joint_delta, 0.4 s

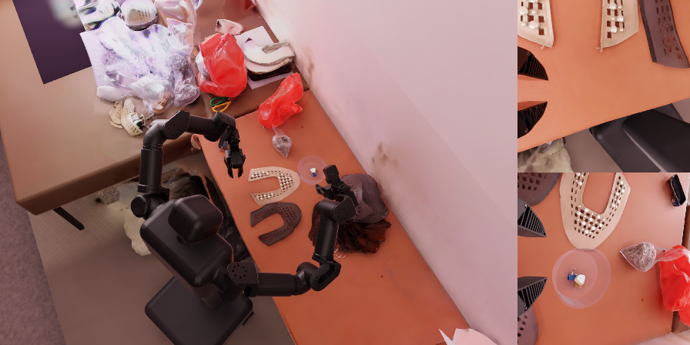R joints -66 -42 39 -88 -5 52 82, 596 -202 206, 26 59 -77, 94 -33 7, 43. L joints 49 151 22 -93 48 -19 -55, 416 175 70, -26 -22 -94, -77 63 6, 23. Camera -132 -471 1754, 34 30 -89, 66 -75 0

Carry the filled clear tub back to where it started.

R498506508505502496497501 L493495496491494498500501
